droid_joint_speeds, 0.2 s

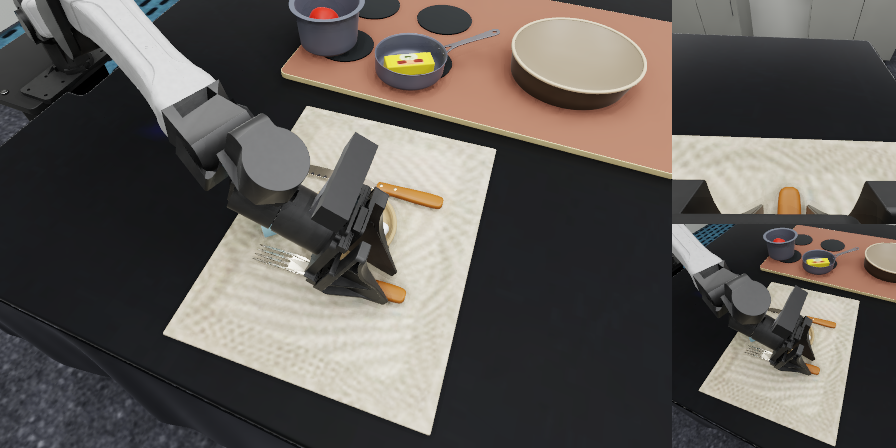R joints -22 161 141 -8 -24 -13, 678 -214 18, 90 7 -42, 8 -100 1, 37. Camera 731 -447 468, -25 52 -82, 92 40 -2

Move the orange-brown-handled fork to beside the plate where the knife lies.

[0.00, 0.00, -0.01, 0.01, 0.00, 0.00, 0.50]
